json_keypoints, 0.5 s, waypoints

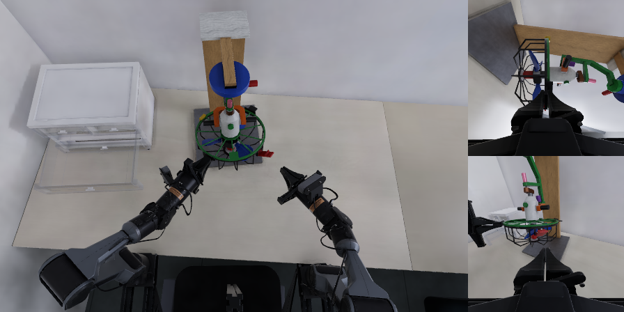R 297 -161 233, 75 62 -21, 61 -78 -13, 0. L 309 86 247, 83 -52 -20, 25 4 97, 5. Camera -6 -3 1088, 37 0 -93, 6 -100 2
{"right": {"points": [206.4, -235.3, 258.0, 290.9, -153.0, 234.0, 303.1, -168.6, 231.4]}, "left": {"points": [208.9, 148.0, 270.8, 312.1, 86.6, 259.2, 305.8, 85.6, 235.2]}}

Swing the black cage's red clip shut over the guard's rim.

{"right": {"points": [224.8, -219.0, 253.9, 309.0, -136.3, 230.1, 321.2, -151.9, 227.3]}, "left": {"points": [206.2, 148.2, 273.6, 308.2, 85.6, 260.2, 303.2, 84.8, 240.9]}}
